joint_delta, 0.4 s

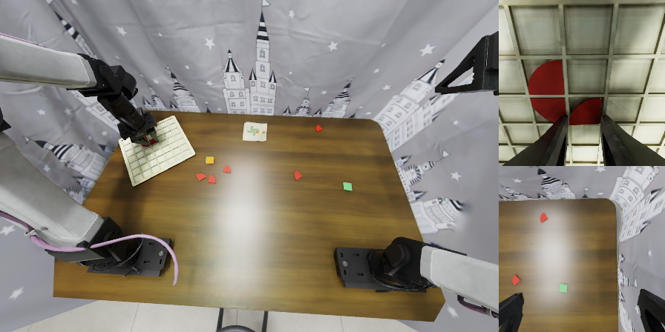R joints -13 75 91 -79 -6 -11, 277 -358 299, 46 0 -89, -2 -100 -1, 90. L joints 10 115 74 -50 0 -26, 347 371 19, -1 0 -100, 58 -82 -1, 26. Camera 30 -3 480, 45 4 -89, 5 -100 -2

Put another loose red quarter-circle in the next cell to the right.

L495481516466500509512
